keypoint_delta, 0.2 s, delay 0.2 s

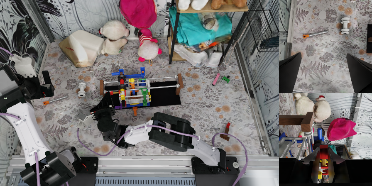R -173 802 436, -32 -1 95, -3 -100 -2, 15. L -429 710 425, -7 64 76, 100 0 9, 89. Camera 963, -3 87 49, 100 3 0

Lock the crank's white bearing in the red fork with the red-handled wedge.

R509500501510486503511517504 L500500500504500500495500499
